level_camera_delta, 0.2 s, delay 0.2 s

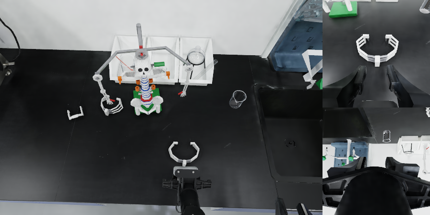R 320 571 28, 18 50 85, -98 4 19, 33. L 87 786 158, 2 64 77, 100 0 -2, 35. Camera 839, 0 88 47, 100 0 0

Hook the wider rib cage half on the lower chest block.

R500500500500500500501 L503516518499502501499
